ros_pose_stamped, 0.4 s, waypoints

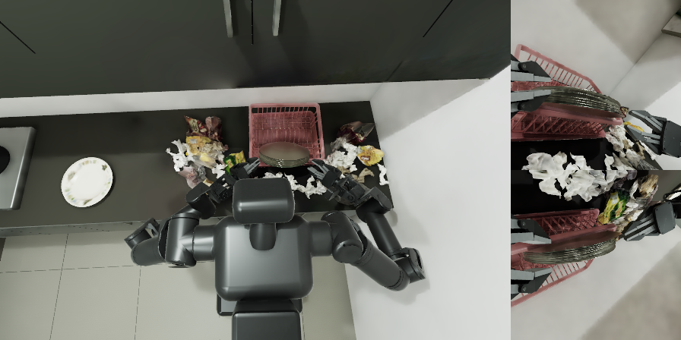R 327 -246 165, 68 70 -21, 56 -31 77, 35. L 351 10 171, 66 -72 -19, -55 -31 -77, 12. Camera -28 18 1238, 30 -1 -95, -3 -100 0
right_pose: {position: {x: 0.3274, y: -0.2458, z: 0.1649}, orientation: {x: 0.514, y: 0.586, z: 0.626, w: 0.035}}
right_gripper: {position: 0.0348}
left_pose: {position: {x: 0.3511, y: 0.0098, z: 0.1708}, orientation: {x: -0.498, y: 0.588, z: -0.638, w: 0.025}}
left_gripper: {position: 0.0119}

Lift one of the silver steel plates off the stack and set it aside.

right_pose: {position: {x: 0.3400, y: -0.2282, z: 0.1529}, orientation: {x: 0.513, y: 0.576, z: 0.633, w: 0.067}}
right_gripper: {position: 0.0337}
left_pose: {position: {x: 0.3746, y: -0.0069, z: 0.1628}, orientation: {x: -0.469, y: 0.603, z: -0.645, w: 0.020}}
